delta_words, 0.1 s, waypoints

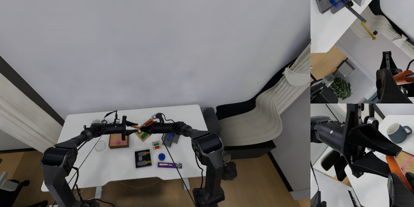R -90 757 404, -95 29 14, 31 68 67, 12. L -134 763 416, 89 37 26, 9 -72 69, 31. Camera 1058, -2 79 62, 100 2 0

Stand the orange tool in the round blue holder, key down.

R up 1 tipaway 0 close 12 L left 1 up 1 near 1 tipaway 0 close 31
